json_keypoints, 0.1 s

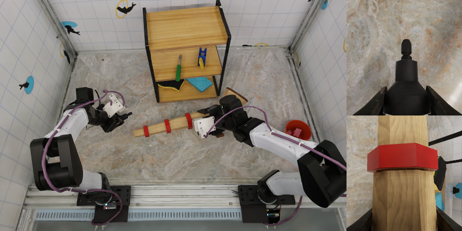R 276 -73 121, 48 63 -61, 69 17 71, 54. L 297 267 81, 36 -43 -83, -79 -62 -2, 40. Camera -179 5 951, 49 3 -87, 0 -100 -4
{"right": {"points": [218.0, -148.1, 194.6, 250.7, -79.1, 95.0, 301.2, -66.9, 147.2]}, "left": {"points": [253.4, 318.5, 180.2, 273.3, 248.4, 80.2, 320.3, 285.4, 81.6]}}

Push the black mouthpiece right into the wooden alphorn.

{"right": {"points": [218.1, -148.1, 194.6, 255.3, -78.1, 99.5, 296.9, -68.1, 142.6]}, "left": {"points": [211.9, 330.9, 186.4, 224.5, 252.4, 92.6, 271.5, 278.4, 92.5]}}
